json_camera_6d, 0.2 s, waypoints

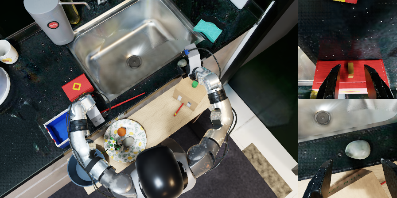R 162 -152 1114, -30 -40 86, 91 -39 14, 67. L -279 2 1092, -29 -8 95, -82 54 -20, 32. Camera 1070, 0 -30 -95
{"right": {"position": [0.162, -0.152, 1.114], "rotation": [-0.285, -0.826, -0.486, 0.910, -0.393, 0.135], "gripper": 0.067}, "left": {"position": [-0.279, 0.002, 1.092], "rotation": [0.494, 0.841, 0.221, -0.821, 0.535, -0.200], "gripper": 0.032}}

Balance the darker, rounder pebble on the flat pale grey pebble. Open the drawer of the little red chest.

{"right": {"position": [0.163, -0.157, 1.108], "rotation": [-0.275, -0.815, -0.510, 0.914, -0.386, 0.124], "gripper": 0.068}, "left": {"position": [-0.279, -0.005, 1.084], "rotation": [0.496, 0.835, 0.239, -0.822, 0.540, -0.181], "gripper": 0.032}}
